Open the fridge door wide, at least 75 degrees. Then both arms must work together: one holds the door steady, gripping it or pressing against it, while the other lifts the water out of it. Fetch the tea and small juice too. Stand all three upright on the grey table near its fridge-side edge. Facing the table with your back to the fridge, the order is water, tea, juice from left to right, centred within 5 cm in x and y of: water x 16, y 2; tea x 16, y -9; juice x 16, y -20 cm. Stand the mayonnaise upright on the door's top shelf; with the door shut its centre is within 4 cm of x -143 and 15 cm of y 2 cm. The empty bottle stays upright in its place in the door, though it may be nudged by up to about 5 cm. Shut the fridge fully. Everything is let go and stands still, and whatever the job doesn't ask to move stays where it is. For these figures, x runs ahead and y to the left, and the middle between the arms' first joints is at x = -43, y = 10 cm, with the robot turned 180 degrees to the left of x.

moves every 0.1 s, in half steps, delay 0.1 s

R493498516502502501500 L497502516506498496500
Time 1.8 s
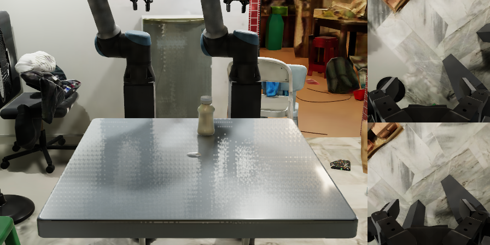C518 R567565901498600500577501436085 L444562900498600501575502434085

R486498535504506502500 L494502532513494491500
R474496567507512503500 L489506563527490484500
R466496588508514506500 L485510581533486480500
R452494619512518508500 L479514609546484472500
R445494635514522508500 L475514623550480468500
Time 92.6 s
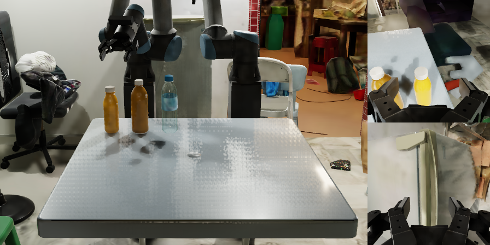C518 R513556999494584554508554416056 L435588690479550416403500524085

hold
hold
hold
hold
hold
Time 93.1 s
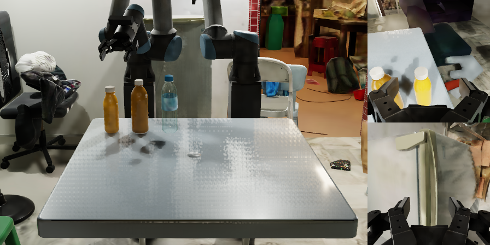C518 R513556999494584554508554416056 L435588690479550416403500524085

hold
hold
hold
hold
hold
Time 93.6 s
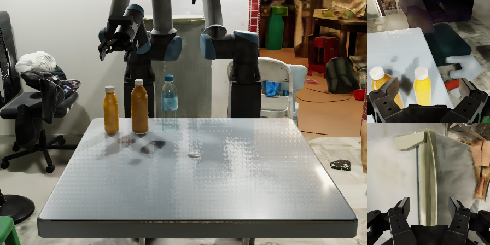C518 R513556999494584554508554416056 L435588690479550416403500524085

hold
hold
hold
hold
hold
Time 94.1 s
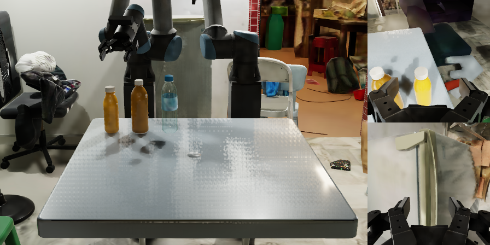C518 R513556999494584554508554416056 L435588690479550416403500524085

done
